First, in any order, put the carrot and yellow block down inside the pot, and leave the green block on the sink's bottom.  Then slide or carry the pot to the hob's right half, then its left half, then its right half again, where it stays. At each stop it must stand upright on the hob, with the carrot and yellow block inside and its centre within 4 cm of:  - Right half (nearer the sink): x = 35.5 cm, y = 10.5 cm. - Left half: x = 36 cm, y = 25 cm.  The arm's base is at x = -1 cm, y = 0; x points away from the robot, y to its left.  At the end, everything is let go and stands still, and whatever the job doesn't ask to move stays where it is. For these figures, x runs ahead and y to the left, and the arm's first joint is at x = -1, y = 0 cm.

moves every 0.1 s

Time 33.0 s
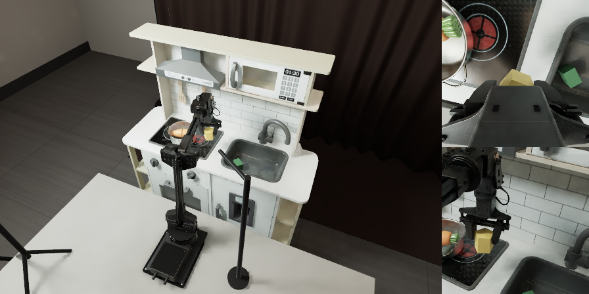C544 R490684461504599509401502514038

R470501511500496500490
R464502513500495500490
R474501509500496500490
R475501508499495500490
R475501509499497500490
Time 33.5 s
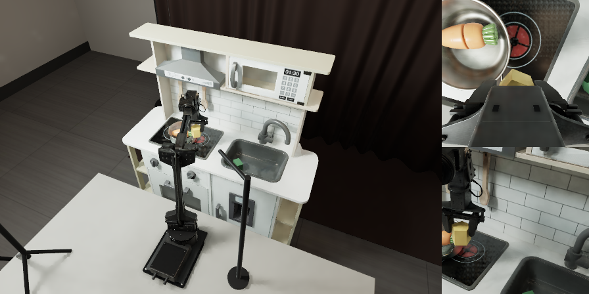C544 R477685466503599510400502509038

R474502509500496500490
R478501508500496500490
R483500506
R491501503
R493501502499498500490
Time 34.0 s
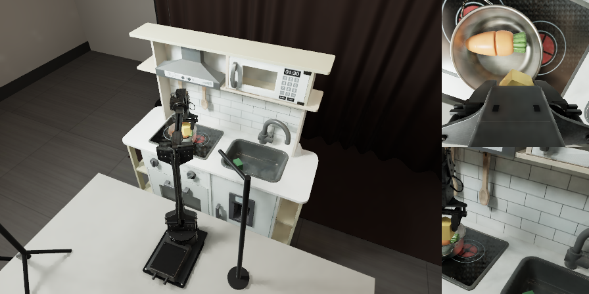C544 R468686469503599510400502505038

R493500502
R492500502
R492500503
R492501502
R492500502500498500490
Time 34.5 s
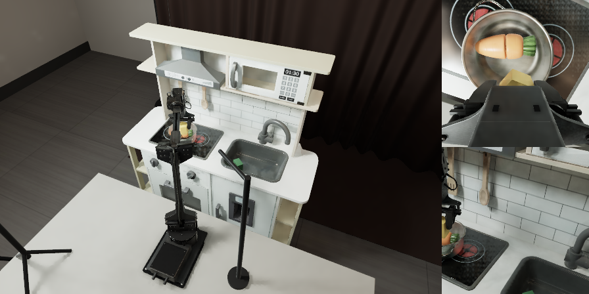C544 R465686471503599510400502504038

R493500502
R497500501
hold
hold
hold
R501509499
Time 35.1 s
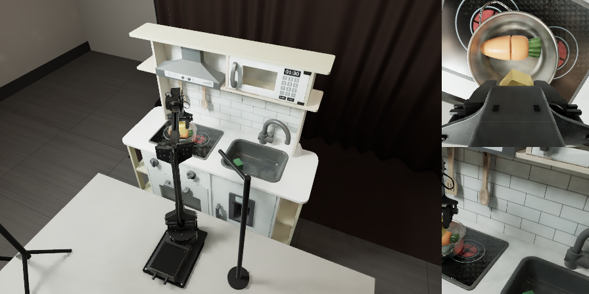C544 R463686471502599510400502502038

R502518499501501500490
R501522499
R501521499
R501516499
R501510499
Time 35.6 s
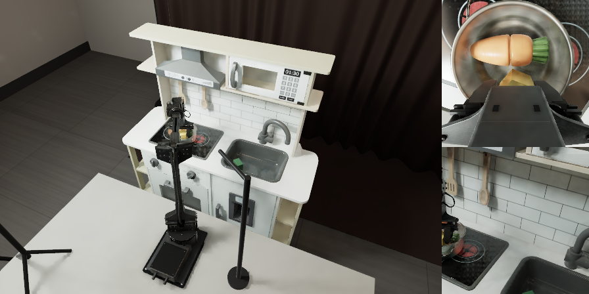C544 R463697471503600508400502502038

R501507499
R501507500
R501508499
R501507499500500501490
R501507500
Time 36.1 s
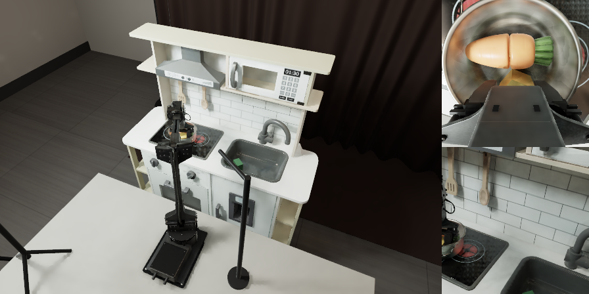C544 R463700471503600509400502502038

R501507500
R501507500
R501504499499500500514
R500503499499500500506
hold
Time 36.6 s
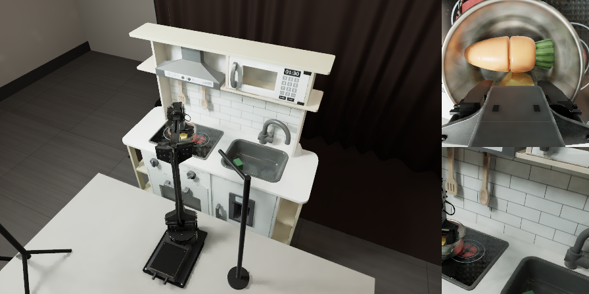C544 R463701471502599510400502502045

hold
hold
hold
hold
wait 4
R500487499
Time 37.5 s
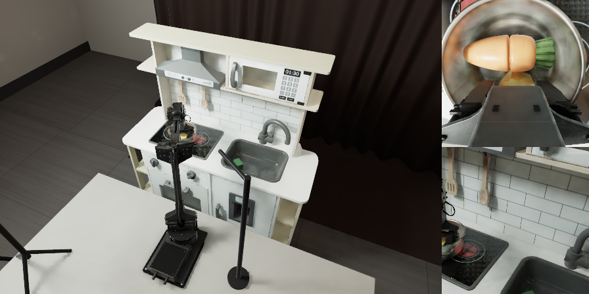C544 R463701471503600509400502502044

R500474499
R506468501
R512469504502501500500
R520482506504505500500
R524494508505506500500
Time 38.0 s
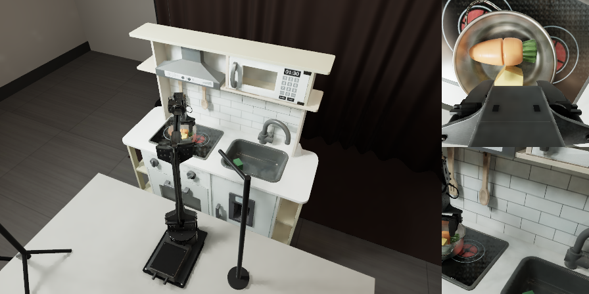C544 R466691472503599510400502506044

R523498507504506499500
R519498506503505499500
R514498505502503500500
R513500504502503500482
R510503503502503500482
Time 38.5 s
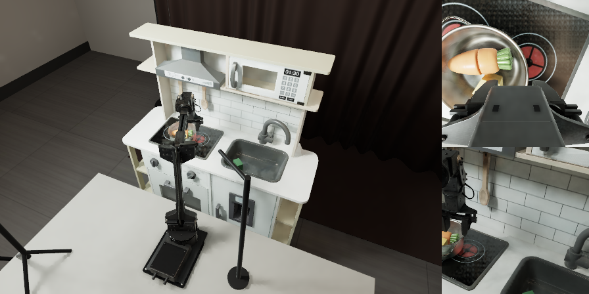C544 R473690473504599513401502513035

R509504502501503500491
R508504502501503500500
R508505501501503500500
R508504501501503500500
R505502500
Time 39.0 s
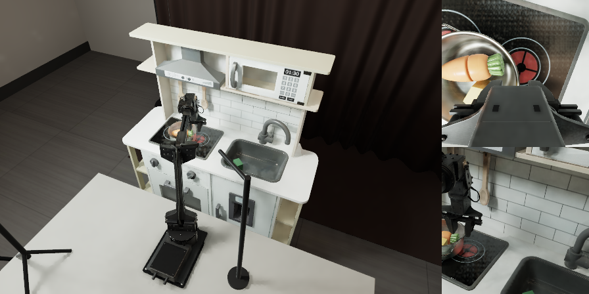C544 R476692474504599516401502516026

R503501500
R503500501
R502500501
hold
R502500501
hold
R502500501
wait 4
R500505500
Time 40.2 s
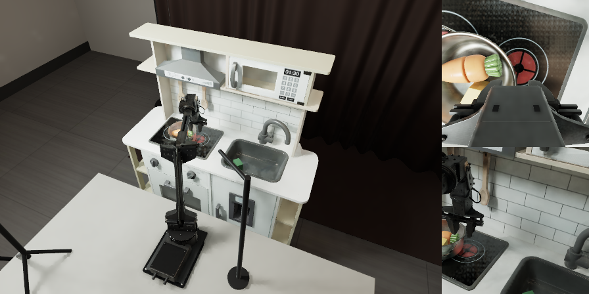C544 R477692474504599516401502517026

R500510500
R500513499
R500512499
R500510499
R500508499
